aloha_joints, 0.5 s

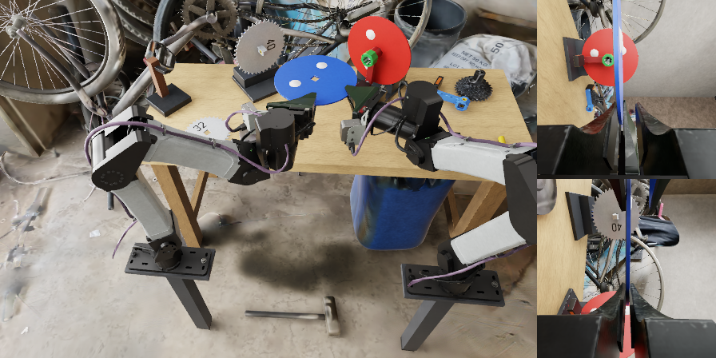R joints 29 73 37 35 -31 -90, 335 -79 730, 50 86 -2, 3 1 100, 4. L joints -66 85 46 39 -61 -90, 289 8 739, 100 -8 0, 0 1 100, 21. Camera -410 -17 1332, 61 12 -78, 12 -99 -6
[-1.147, 1.477, 0.805, 0.676, -1.067, -1.574, 0.24, 0.508, 1.274, 0.641, 0.612, -0.536, -1.563, 0.05]

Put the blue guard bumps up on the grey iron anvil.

[-1.228, 1.429, 0.763, 0.655, -1.146, -1.575, 0.24, 0.508, 1.276, 0.641, 0.631, -0.554, -1.561, 0.00]
